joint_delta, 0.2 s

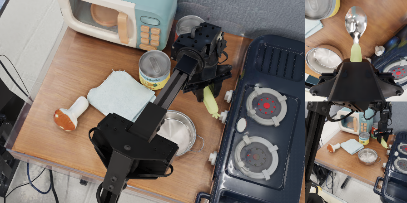R joints -9 38 -20 -8 80 -47, 400 -85 81, -15 -12 -98, 63 -77 -1, 21. Camera 13 -109 864, 39 13 -91, 32 -95 0

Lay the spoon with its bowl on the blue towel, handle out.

R528466522478511435479
